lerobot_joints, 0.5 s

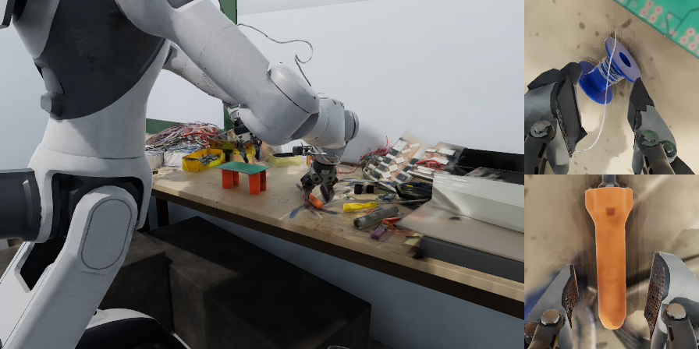R joints -54 -46 48 -79 -49 -39 50, 444 -240 22, 20 38 -90, 88 -47 0, 50. L joints 8 -72 19 -51 100 -42 35, 476 69 69, -9 -46 -88, -69 67 -28, 31. Camera -342 -875 381, 65 71 -28, 74 -68 0
{"right_j1.pos": -54.2, "right_j2.pos": -45.5, "right_j3.pos": 47.8, "right_j4.pos": -79.3, "right_j5.pos": -49.5, "right_j6.pos": -39.2, "right_j7.pos": 50.1, "right_grip.pos": 41, "left_j1.pos": 7.5, "left_j2.pos": -72.2, "left_j3.pos": 18.9, "left_j4.pos": -50.9, "left_j5.pos": 100.1, "left_j6.pos": -42.4, "left_j7.pos": 35.3, "left_grip.pos": 25}

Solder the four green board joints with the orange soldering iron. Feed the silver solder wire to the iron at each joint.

{"right_j1.pos": -53.2, "right_j2.pos": -46.7, "right_j3.pos": 45.8, "right_j4.pos": -77.2, "right_j5.pos": -50.5, "right_j6.pos": -38.8, "right_j7.pos": 48.1, "right_grip.pos": 40, "left_j1.pos": 8.7, "left_j2.pos": -73.7, "left_j3.pos": 19.1, "left_j4.pos": -48.6, "left_j5.pos": 100.2, "left_j6.pos": -41.6, "left_j7.pos": 35.5, "left_grip.pos": 25}
